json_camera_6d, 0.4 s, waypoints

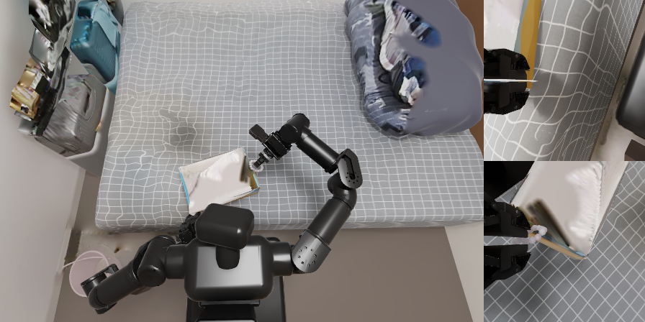R 85 5 1221, -26 30 92, 68 -62 40, 12. L -242 281 1295, -4 -21 98, -95 31 3, 4. Camera 1360, 0 -36 -93
{"right": {"position": [0.085, 0.005, 1.221], "rotation": [-0.689, -0.723, 0.045, 0.677, -0.620, 0.397], "gripper": 0.012}, "left": {"position": [-0.242, 0.281, 1.295], "rotation": [0.306, 0.929, 0.207, -0.951, 0.307, 0.027], "gripper": 0.004}}

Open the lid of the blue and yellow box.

{"right": {"position": [0.115, -0.007, 1.225], "rotation": [-0.701, -0.712, 0.046, 0.663, -0.625, 0.411], "gripper": 0.000}, "left": {"position": [-0.242, 0.281, 1.295], "rotation": [0.306, 0.929, 0.209, -0.951, 0.307, 0.028], "gripper": 0.000}}
